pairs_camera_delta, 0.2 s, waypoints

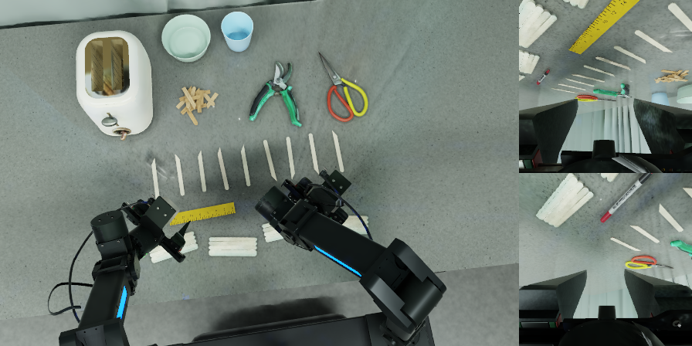R 148 51 1206, 43 -31 85, -74 -66 14, 49. L -182 92 1192, 51 -40 76, -74 -66 15, 61. Camera 1317, 0 -22 -97

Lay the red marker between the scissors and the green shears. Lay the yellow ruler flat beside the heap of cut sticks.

R: position x=-13 y=+3 z=+22 rotation rx=-3.6 ry=-0.4 rz=+9.3 grip=-7 | L: position x=+14 y=-3 z=+25 rotation rx=-4.0 ry=-2.4 rz=+9.6 grip=-5
